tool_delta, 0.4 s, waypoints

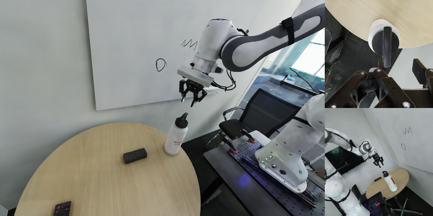R 191 301 546, 0 100 3, -83 -2 56, 48. Camera 655, 12 55 83, 98 -21 0

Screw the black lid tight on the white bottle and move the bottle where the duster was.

R501495499502503501499
